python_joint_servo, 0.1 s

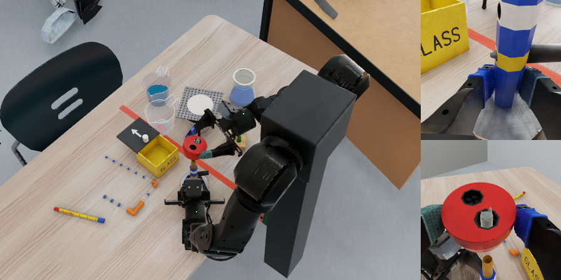R joints 18 38 -60 99 26 19 15, 245 54 217, 33 94 -9, 94 -33 1, 62. L joints -12 -23 49 34 -8 -19 -57, 256 57 35, 63 -75 -19, -77 -64 0, 22. Camera -186 544 1206, 35 -44 -83, -78 -63 1
right.servo_j([0.322, 0.665, -1.040, 1.726, 0.462, 0.340, 0.267])
right.gripper.move(0.062)
left.servo_j([-0.203, -0.393, 0.857, 0.590, -0.147, -0.329, -0.992])
left.gripper.move(0.022)

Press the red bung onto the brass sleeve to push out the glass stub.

right.servo_j([0.315, 0.643, -1.049, 1.690, 0.442, 0.333, 0.294])
right.gripper.move(0.021)
left.servo_j([-0.188, -0.399, 0.862, 0.601, -0.147, -0.324, -0.948])
left.gripper.move(0.000)
